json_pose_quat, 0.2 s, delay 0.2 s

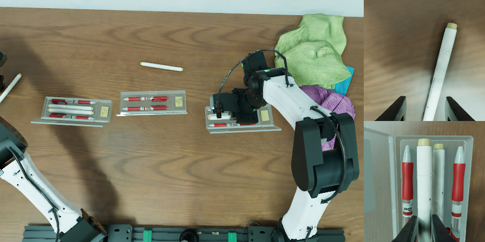R 356 -128 41, -2 27 -96, 100 8 0, 12. L 436 596 51, 29 5 -95, -28 -95 -13, 34. Camera 37 40 930, 32 -2 -95, 1 -100 2
{"right": {"position": [0.356, -0.128, 0.041], "rotation": [0.100, -0.671, -0.729, -0.093], "gripper": 0.012}, "left": {"position": [0.436, 0.596, 0.051], "rotation": [0.047, -0.977, 0.150, -0.143], "gripper": 0.034}}

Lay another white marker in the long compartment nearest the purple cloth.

{"right": {"position": [0.357, -0.132, 0.030], "rotation": [0.096, -0.675, -0.727, -0.084], "gripper": 0.000}, "left": {"position": [0.435, 0.590, 0.017], "rotation": [0.035, -0.980, 0.146, -0.132], "gripper": 0.035}}
